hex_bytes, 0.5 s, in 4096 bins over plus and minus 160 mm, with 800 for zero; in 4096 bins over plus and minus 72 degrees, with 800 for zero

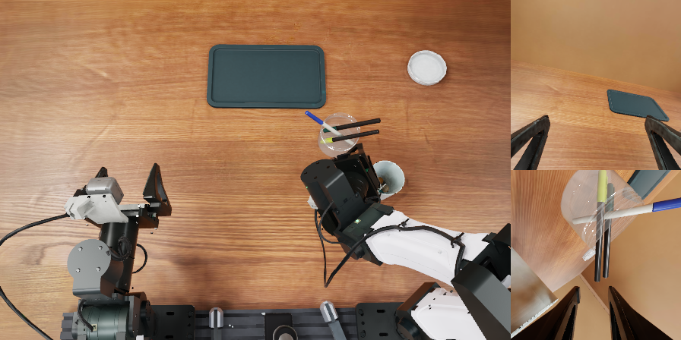R 203 780 300, 36 44 82, -51 -64 57, 25. L -210 690 232, 4 9 99, 97 -22 -1, 93. Camera 881, 0 95 32, 100 0 0

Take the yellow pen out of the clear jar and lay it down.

7DE8188867FD800801BF3800800800800800800000
